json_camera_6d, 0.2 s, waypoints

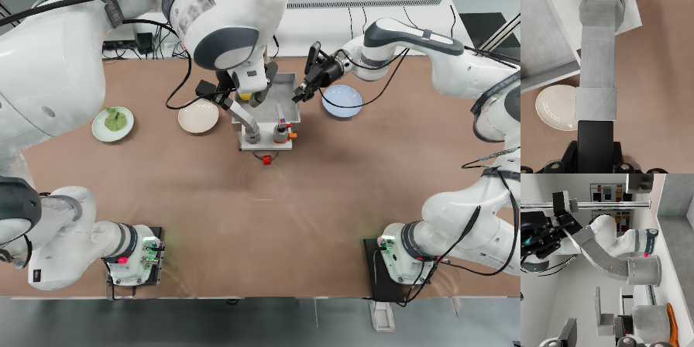R 122 -253 718, -75 62 -22, -1 32 95, 32. L -115 -217 634, -36 18 91, -35 88 -32, 28. Camera 937, -1 -35 -94
{"right": {"position": [0.122, -0.253, 0.718], "rotation": [-0.661, -0.713, 0.234, -0.015, 0.324, 0.946], "gripper": 0.032}, "left": {"position": [-0.115, -0.217, 0.634], "rotation": [0.864, 0.433, 0.256, -0.348, 0.882, -0.317], "gripper": 0.028}}

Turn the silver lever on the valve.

{"right": {"position": [0.122, -0.253, 0.717], "rotation": [-0.661, -0.713, 0.234, -0.016, 0.326, 0.945], "gripper": 0.032}, "left": {"position": [-0.107, -0.232, 0.644], "rotation": [0.774, 0.608, 0.177, -0.550, 0.784, -0.288], "gripper": 0.000}}
